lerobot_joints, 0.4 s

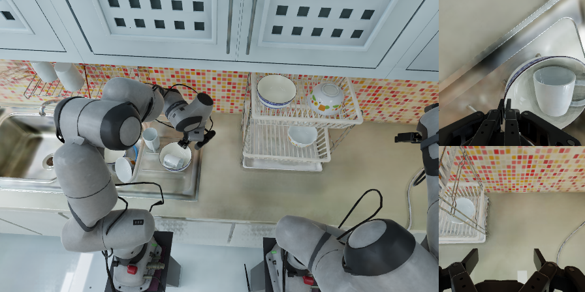R joints -16 -32 -34 -137 5 129 -51, 348 -655 394, 48 -1 -88, -1 -100 0, 88. L joints 10 23 -31 -128 38 131 75, 477 172 56, -5 31 -95, -81 55 22, 7. Camera -156 -5 1109, 52 1 -85, 5 -100 2
{"right_j1.pos": -15.5, "right_j2.pos": -32.0, "right_j3.pos": -34.0, "right_j4.pos": -136.7, "right_j5.pos": 4.5, "right_j6.pos": 129.1, "right_j7.pos": -50.5, "right_grip.pos": 99, "left_j1.pos": 9.7, "left_j2.pos": 23.1, "left_j3.pos": -31.2, "left_j4.pos": -127.6, "left_j5.pos": 38.2, "left_j6.pos": 131.2, "left_j7.pos": 75.0, "left_grip.pos": 7}

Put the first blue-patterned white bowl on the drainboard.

{"right_j1.pos": -15.5, "right_j2.pos": -32.0, "right_j3.pos": -34.0, "right_j4.pos": -136.7, "right_j5.pos": 4.5, "right_j6.pos": 129.1, "right_j7.pos": -50.5, "right_grip.pos": 100, "left_j1.pos": 9.2, "left_j2.pos": 25.1, "left_j3.pos": -30.6, "left_j4.pos": -126.5, "left_j5.pos": 39.2, "left_j6.pos": 131.4, "left_j7.pos": 74.3, "left_grip.pos": 32}
